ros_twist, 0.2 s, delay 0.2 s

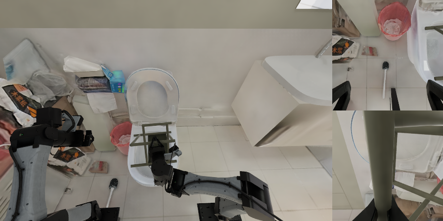R 266 9 687, 99 15 -2, -2 -1 -100, 8. L 271 353 700, 47 1 -88, 1 -100 -1, 98. Camera -57 -24 1250, 67 -4 -74, -4 -100 1

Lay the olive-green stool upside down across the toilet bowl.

right_twist: {linear: {x: -0.039, y: -0.007, z: -0.032}, angular: {x: 0.01, y: -0.01, z: 0.00}}
right_gripper: {position: 0.000}
left_twist: {linear: {x: 0.000, y: 0.000, z: 0.000}, angular: {x: 0.00, y: 0.00, z: 0.00}}
left_gripper: {position: 0.098}
